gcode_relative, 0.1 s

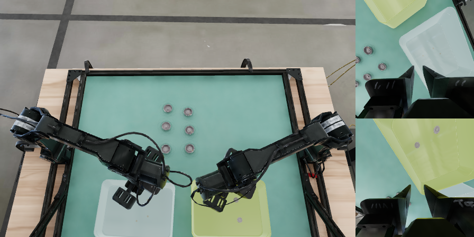R -118 -107 123, 9 13 -99, -88 47 -2, 28. L -125 128 137, -8 -12 -99, -85 53 1, 18. Camera -300 12 1017, 41 1 -91, 0 -100 -1

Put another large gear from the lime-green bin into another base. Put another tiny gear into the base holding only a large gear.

T1 G91 G1 X-10.0 Y-17.7 Z-19.9 A-2.1 B0.9 C-1.2 S28.3
T2 G91 G1 X0.0 Y0.0 Z0.0 A0.0 B0.0 C0.0 S18.5
